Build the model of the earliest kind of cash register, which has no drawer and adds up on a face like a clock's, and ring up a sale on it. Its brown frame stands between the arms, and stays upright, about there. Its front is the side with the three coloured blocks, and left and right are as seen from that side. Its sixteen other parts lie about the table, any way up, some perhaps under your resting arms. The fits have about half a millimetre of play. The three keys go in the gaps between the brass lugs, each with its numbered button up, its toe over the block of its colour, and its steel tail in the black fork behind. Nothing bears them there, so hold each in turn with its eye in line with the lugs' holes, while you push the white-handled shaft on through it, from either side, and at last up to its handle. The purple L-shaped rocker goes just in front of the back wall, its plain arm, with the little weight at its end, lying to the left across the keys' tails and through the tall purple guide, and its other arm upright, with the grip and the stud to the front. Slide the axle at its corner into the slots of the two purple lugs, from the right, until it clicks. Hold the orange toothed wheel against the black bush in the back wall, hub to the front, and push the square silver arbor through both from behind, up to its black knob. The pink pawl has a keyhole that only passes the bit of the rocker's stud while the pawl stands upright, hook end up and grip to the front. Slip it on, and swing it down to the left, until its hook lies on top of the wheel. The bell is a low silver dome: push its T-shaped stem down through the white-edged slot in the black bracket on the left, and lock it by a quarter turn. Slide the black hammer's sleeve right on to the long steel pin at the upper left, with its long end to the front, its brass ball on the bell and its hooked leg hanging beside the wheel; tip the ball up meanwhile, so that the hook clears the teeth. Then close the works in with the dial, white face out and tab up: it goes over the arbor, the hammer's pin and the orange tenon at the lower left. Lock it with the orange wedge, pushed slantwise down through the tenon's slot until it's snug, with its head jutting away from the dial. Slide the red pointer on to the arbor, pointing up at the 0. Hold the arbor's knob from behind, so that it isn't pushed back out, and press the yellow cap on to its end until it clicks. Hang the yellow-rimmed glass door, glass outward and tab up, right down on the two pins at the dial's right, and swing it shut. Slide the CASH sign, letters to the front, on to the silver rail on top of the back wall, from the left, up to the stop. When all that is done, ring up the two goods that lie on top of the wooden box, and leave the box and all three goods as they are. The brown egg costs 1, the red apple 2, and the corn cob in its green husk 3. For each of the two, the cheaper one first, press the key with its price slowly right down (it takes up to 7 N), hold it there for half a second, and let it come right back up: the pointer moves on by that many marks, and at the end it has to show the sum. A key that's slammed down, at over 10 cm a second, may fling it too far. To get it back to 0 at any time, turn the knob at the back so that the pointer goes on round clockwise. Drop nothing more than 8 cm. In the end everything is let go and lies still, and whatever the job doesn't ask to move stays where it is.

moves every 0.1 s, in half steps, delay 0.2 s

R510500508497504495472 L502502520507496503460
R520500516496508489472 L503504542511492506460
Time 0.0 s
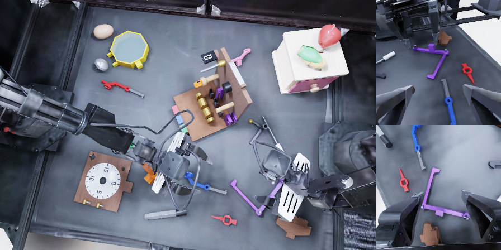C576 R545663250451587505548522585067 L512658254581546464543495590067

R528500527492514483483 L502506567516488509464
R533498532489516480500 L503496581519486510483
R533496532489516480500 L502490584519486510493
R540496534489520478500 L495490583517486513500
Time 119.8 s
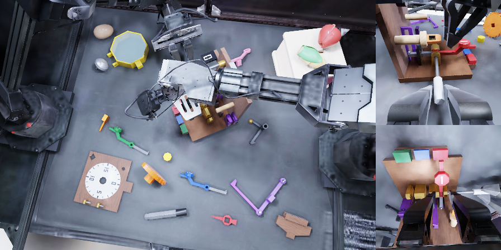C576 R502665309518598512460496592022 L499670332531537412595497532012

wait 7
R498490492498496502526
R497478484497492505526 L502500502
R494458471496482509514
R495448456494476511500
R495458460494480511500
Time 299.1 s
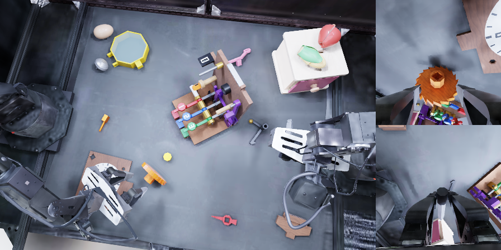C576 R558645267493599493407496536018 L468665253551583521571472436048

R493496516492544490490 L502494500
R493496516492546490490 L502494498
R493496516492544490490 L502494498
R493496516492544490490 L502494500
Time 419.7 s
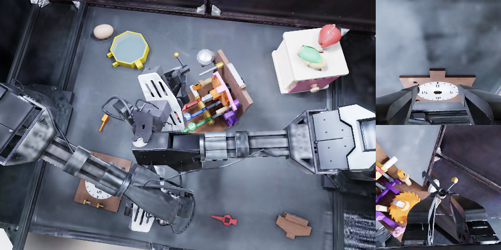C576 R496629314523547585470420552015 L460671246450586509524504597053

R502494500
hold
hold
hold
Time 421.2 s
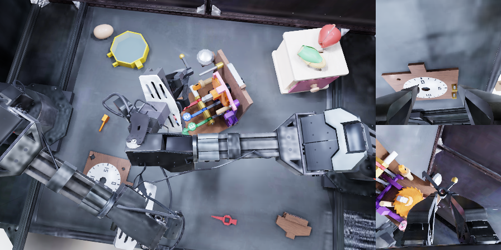C576 R498630312534544583474419553015 L455669238452587513534505594053

R498514498 L494484489
R498516498503506497490 L494484491
R499522496503510495490 L496482491497504495500
R501524496503512495490 L493482487497504495500
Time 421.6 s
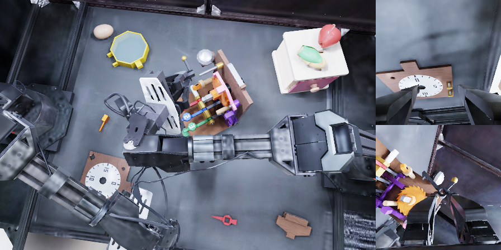C576 R499631312538542582476419553015 L452669236453587515537505593053

R503524495503512495490 L490482484497506497500
R502520498503508495490 L494484489
R500514500501504496490 L496486493
R498512502 L501486496
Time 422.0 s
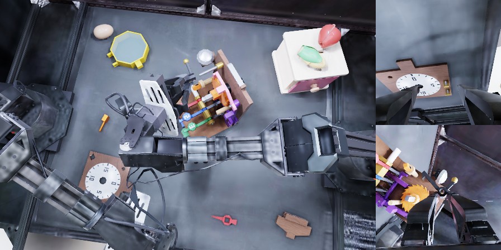C576 R500633311544540581478418553015 L451668234454587515540505592053

R497510505 L502486498
R497510503 L502490498
R497512503 L502494498
R498508502 L500496498
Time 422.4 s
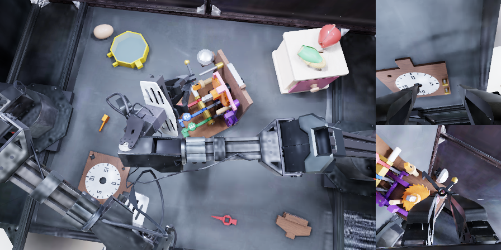C576 R500633310545540580478418553015 L451667233455588515540505591053

R499504504
hold
hold
hold
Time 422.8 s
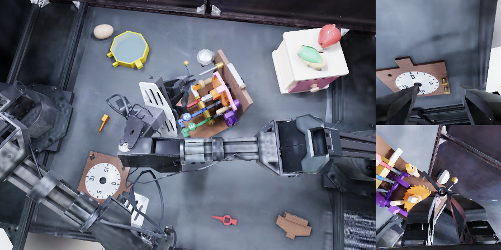C576 R499634311545539580477418552015 L451666233455588515541505591053

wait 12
R502500500500494502509
R502498500501488504500
R505492497499484506500
R507482494500482508500
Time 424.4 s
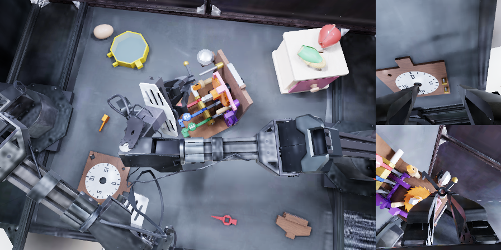C576 R499636311544539581476418552016 L451666233455588515541506591053

R504486491499486506500
R501486487499492504500
R504490489
R509488492
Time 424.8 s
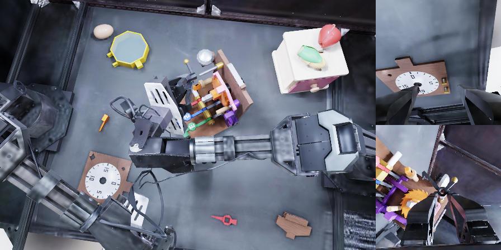C576 R500636312537540584475417550016 L451666233455588515541506591053

R511488496
R513488495
R516488499
R514488499
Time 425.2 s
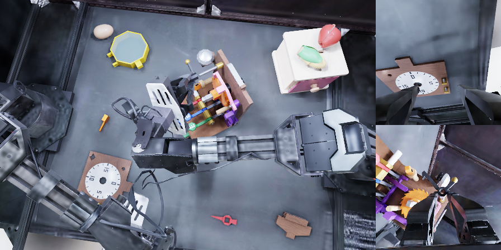C576 R501636312536540584474417550016 L451666233455588515541506591053

R515488501
R517488502
R519488504
R522488507
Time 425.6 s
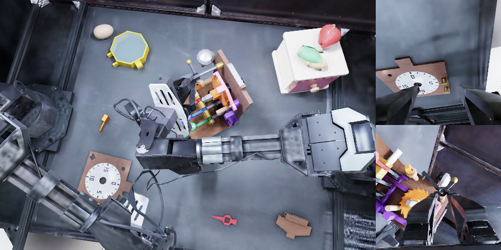C576 R502636312534540585474417550016 L451666233455588515541506591053

R525488513
R528488514
R526490517500506500500
R522488516500506500500
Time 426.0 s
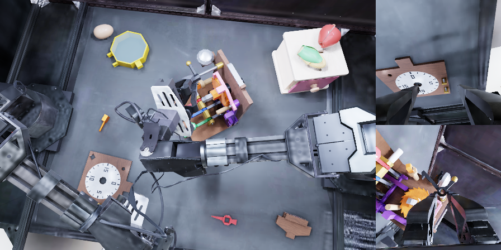C576 R503636312532540586473417549016 L451666233455588515541506591053

R520490516500508500500
R519490514500508500500
R518490517500508500500
R517488515500508502500
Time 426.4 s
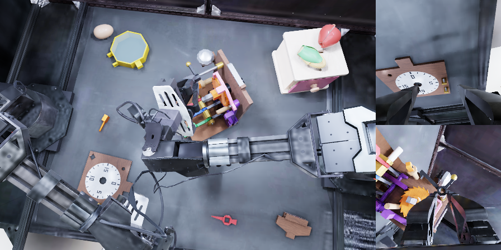C576 R504636312532541586472417549016 L451666233455588515541506591053

R518490517500508500500
R516492517500506500500
R509494512
R496500493
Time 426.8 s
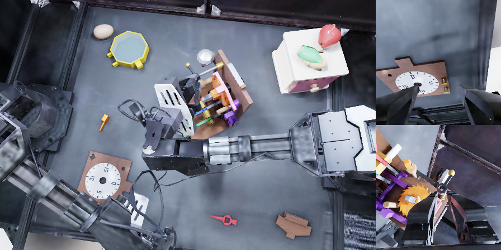C576 R506635313535541584474418550015 L451666233455588515541506591053

R489500480500494502500
R489500480500494502500
R491500486
R494500493
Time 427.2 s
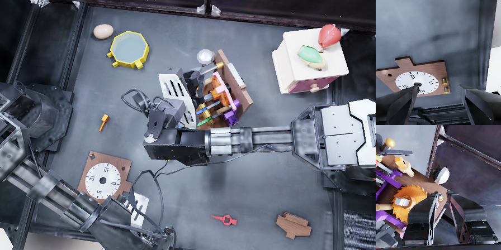C576 R507634316537541584475418551014 L451666233455588515541506591053

hold
hold
hold
hold
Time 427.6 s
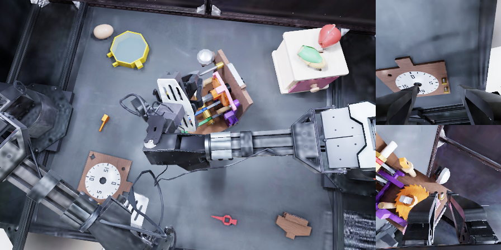C576 R506634314535541584475417551014 L451666233455588515541506591053

hold
hold
hold
R489500494500500500490
R477500489
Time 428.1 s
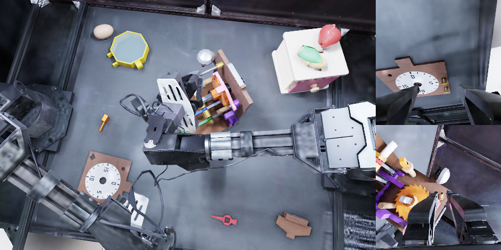C576 R506634314535541584475417550014 L451666233455588515541506591053

R468504482
R465512479499500496506
R467516489502496502506
R469522500507494505506
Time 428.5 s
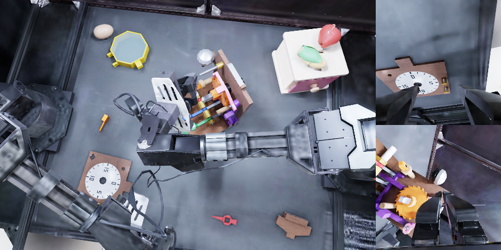C576 R503633313535541584477417551000 L451666233455588515541506591053

R463530518513490514505
R453538527517486521505
R450542533517484523500
R456544534516486519500
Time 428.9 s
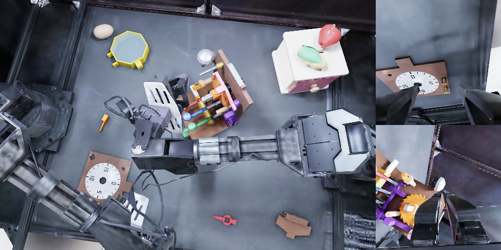C576 R497634314528539587482413545002 L451666233455588515541505591053

R471536527511490512500
R479534525510492508540
R481532527510494508540
R483534524510496506540
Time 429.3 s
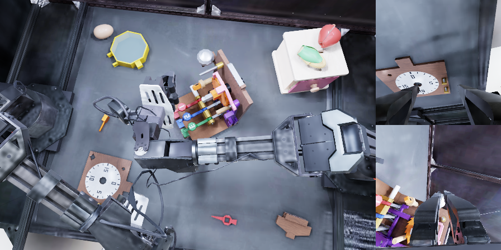C576 R489638317515535593491407536010 L451666233455588515541506591053

R487532523507496505531
R488530519507496503519
R495526515504498499507
R497526513504500499500
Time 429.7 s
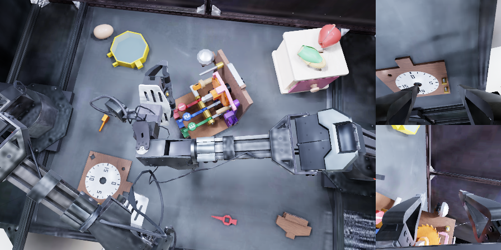C576 R485640320509531595497405531063 L451666233455588515541506591053

R495524515504500499500
R494526518504500501500
R494524518505498503500
R495522513
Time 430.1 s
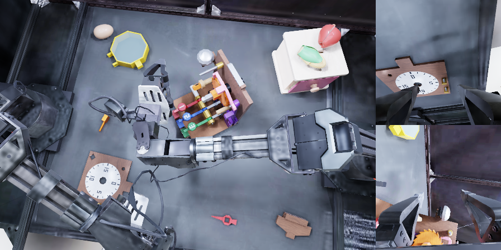C576 R484641321507529595498404529066 L451666233455588515541505591053

R500522510
R504520509
R504520509
R504520509
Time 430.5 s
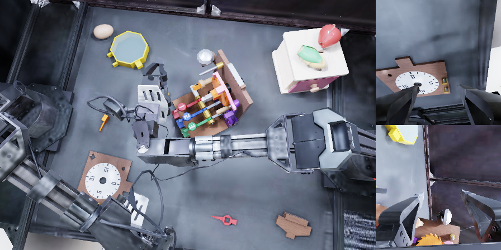C576 R483642322505528596501404528066 L451666233455588515541505591053

R506518509
R506516507
R503510503
R500504500
hold
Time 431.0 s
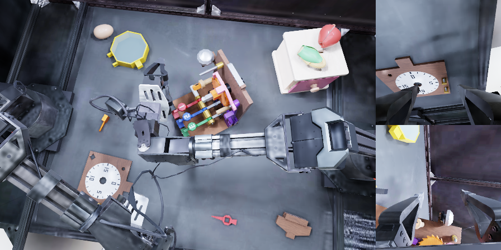C576 R483644323506528596500404528066 L451666233455588515541506591053

hold
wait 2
R510492492500500508467 L501500506499500496500
R521482483499500516467 L500500510
R534458470498498529480 L502496518500500490500
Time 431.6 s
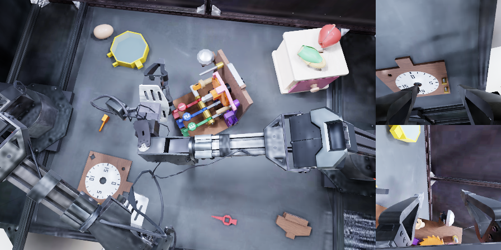C576 R484645323506528596500404528060 L451666233455588515541505591053

R542434458498496539500 L503494524499500488500
R530442459499494531500 L504494520500500490500
R533446454499494531500 L505496523500498490500
R541446452500494537500 L504496528499498488500
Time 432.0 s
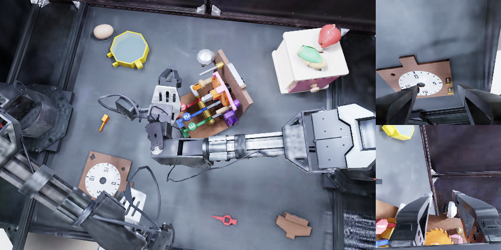C576 R490641320502528596515405528035 L451667236459590515541504591053

R532452460500496531500 L505498523500498490500
R534450458499496531500 L504498530499498486500
R542448456497496535500 L504496538501498484500
R533456462498496529500 L507496531499498486500
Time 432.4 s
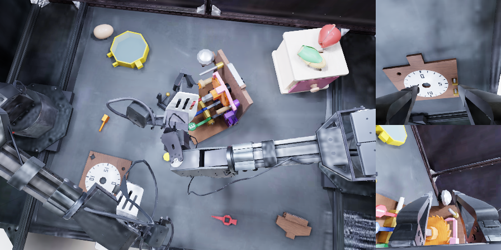C576 R496634315496528596532410528035 L450666239465592515541501591053

R534454460500494529500 L508498545500496482500
R542452456499494535500 L507498560500496473500
R535460462500496529500 L507498552501496477500
R536458459500496529500 L507498560500498473500
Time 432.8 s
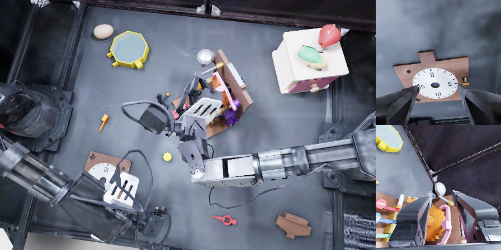C576 R503628309489528596548418529035 L450666245474596514541497591053

R542456456499496533500 L504502573501498469500
R535460464500496527500 L505500562500498471500
R536460459500494529500 L506500566500496471479
R544458460499496533500 L502502575501498467479
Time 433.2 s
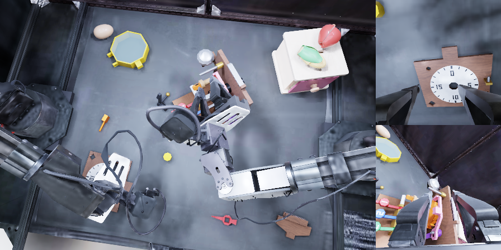C576 R509621303483525595563429530035 L451665256491599514540491591053

R535464464500496527500 L505502562500498473488
R537462461500496529500 L504502565502498471500
R544460458501496533500 L504502575503498469500
R537468463499496525500 L503504563503498475500
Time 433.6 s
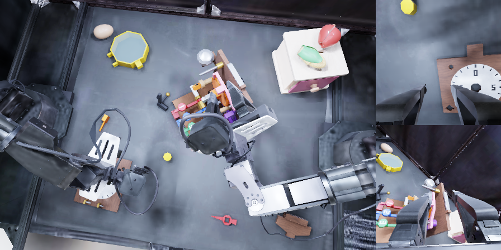C576 R516614298477522595575442532035 L451664266508599513536485592033

R539466461500496527500 L504504567502498473500
R545460462500498531500 L502506575501498469500
R535466464501496524500 L503504563500500473500
R527474465502496520500 L510504555502498479500
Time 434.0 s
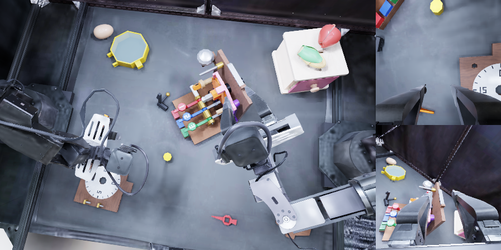C576 R523607292473518594585458533035 L451664278526596514532478592033

R525478472502498518500 L517504552502498481500
R526476470502498518500 L521504557502496479500
R526476468502498518500 L521504561501496477500
R528476459501496524500 L527498568502498471500
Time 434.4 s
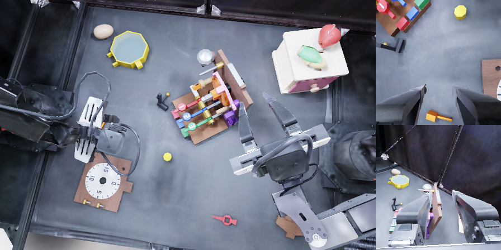C576 R528602288470514594590471533035 L453663287541590513527474593033

R530474449502496528500 L532494573501500465500
R520482461502498520500 L522498553501500477500
R511490459503498516500 L524496544502504479500
R506496454504498518500 L531492540501508475500
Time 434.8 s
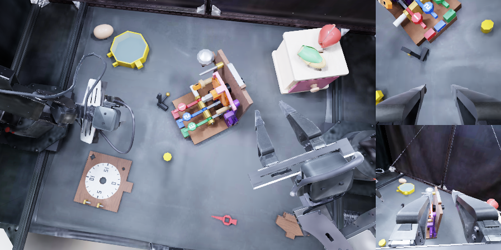C576 R533596282467509594593487534035 L458660299557581514520470593033

R497508441506498519500 L537488547500508473500
R486518434507498515500 L538488545501510477500
R473534432506498511500 L545488529498518482500
R463546432508498507500 L549492516494522483500
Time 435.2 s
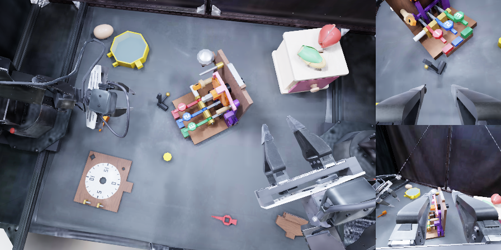C576 R535596275466503594594498534035 L464656306571569512517467593033

R471536451507498503500 L541494508494516489500
R470542457 L543492511489512488500
R464552457505500497500 L548494512486514493500
R459562454505500495500 L551494520486518493500
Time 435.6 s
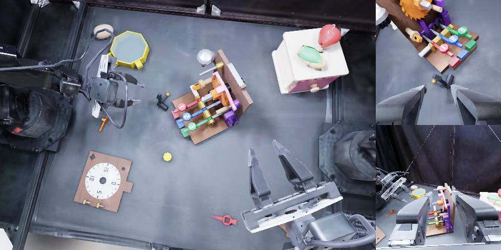C576 R530602267466498594594503534035 L470654309578562502525466591033

R455564452507500494500 L541500520487522497500
R454560451505500495500 L531508520485522499500
R453560451505502495500 L525510521482522500500
R466542464 L518510517486516501500
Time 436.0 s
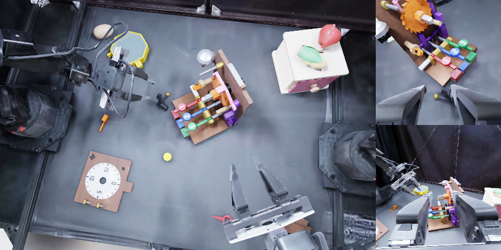C576 R523612261466495594594500534035 L477652311581558488534471590033

R466542464503502497500 L506514517485514505500
R463548461505502497500 L502516518483516506500
R456556456507502494500 L497518523479518507500
R468540468 L498514521485512505500
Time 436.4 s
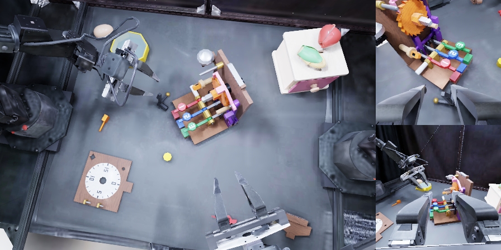C576 R516620254467493594594498533035 L478653313578557474544479587033

R467538468 L486516521479514509500
R462544465505502497500 L474520524473520510500
R469536472505502497500 L476520524477514509500
R476530476 L481534516475510509500
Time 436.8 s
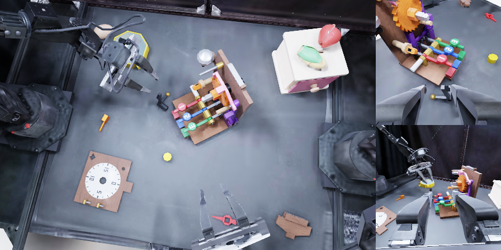C576 R510628249467491594594496533035 L476655316573556461553490584033

R476528476502502498500 L482552504470512513500
R477526478 L492560500472508510500
R482520483503502497500 L502554498479504507500
R487514488 L509540494485502505500
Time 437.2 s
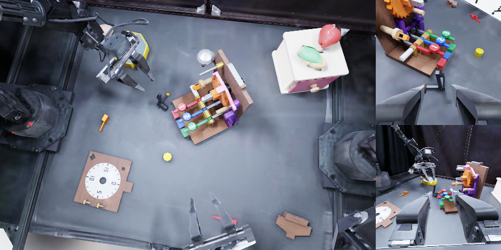C576 R505635244467490594594494533035 L472661317566554447560505580033

R487514488 L510524498490500502500
R485514487 L508512498
R490510490 L506506499
R492506491502504498500 L504506499
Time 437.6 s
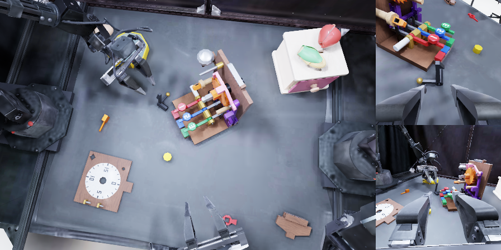C576 R503638242467489594594493533035 L472666317564552443560513579033

R492508491 L506504499
R492510490 L503504497
R492508491
R492508491
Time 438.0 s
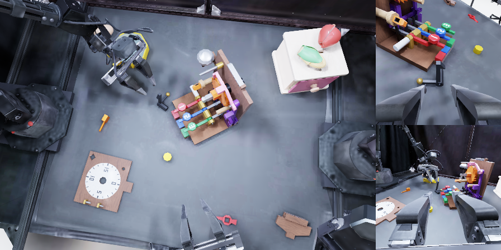C576 R501640241467488594594492532035 L472667317564551442560513579033

R492506491
R495504495
R497500497
hold
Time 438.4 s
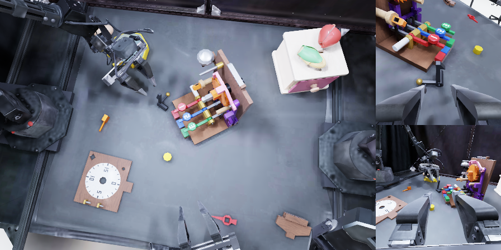C576 R500642240468488594595492532035 L472667316564551442560514579033

hold
hold
hold
hold
